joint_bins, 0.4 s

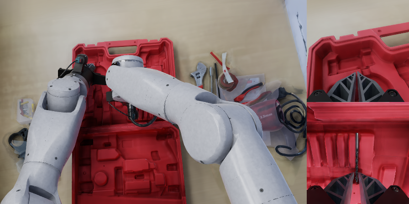R joints -5 -97 -56 -41 5 -29 38, 529 -19 31, 15 -2 -99, 13 99 0, 6. L joints 43 -81 -44 -36 -36 25 -4, 664 88 32, 69 -26 -68, -35 -94 0, 2. Camera 110 4 1101, 36 -7 -93, -19 -98 0

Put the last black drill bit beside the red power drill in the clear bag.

127 128 128 129 128 128 128 0 128 128 128 129 128 128 128 5
